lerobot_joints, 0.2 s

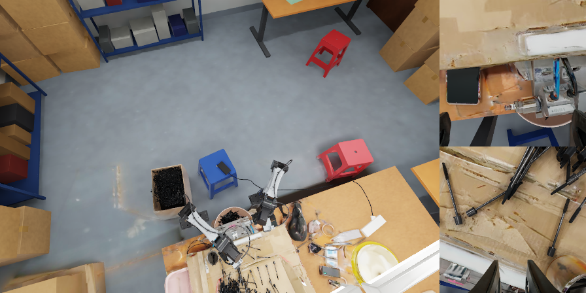R joints 32 85 79 -63 4 8, 291 -103 266, 35 13 -93, 38 -92 1, 23. L joints -40 56 48 -64 -11 -33, 173 167 210, 36 -6 -93, -10 -99 2, 97. Camera 236 -154 1726, -40 13 -90, 31 95 0
{"right_j1.pos": 31.9, "right_j2.pos": 84.9, "right_j3.pos": 79.1, "right_j4.pos": -62.6, "right_j5.pos": 4.1, "right_j6.pos": 8.5, "right_grip.pos": 23, "left_j1.pos": -40.1, "left_j2.pos": 55.8, "left_j3.pos": 47.8, "left_j4.pos": -63.6, "left_j5.pos": -11.1, "left_j6.pos": -32.9, "left_grip.pos": 99}

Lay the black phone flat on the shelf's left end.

{"right_j1.pos": 34.4, "right_j2.pos": 87.8, "right_j3.pos": 80.1, "right_j4.pos": -61.4, "right_j5.pos": 5.3, "right_j6.pos": 9.6, "right_grip.pos": 24, "left_j1.pos": -32.1, "left_j2.pos": 51.2, "left_j3.pos": 45.4, "left_j4.pos": -65.8, "left_j5.pos": -6.6, "left_j6.pos": -25.6, "left_grip.pos": 100}
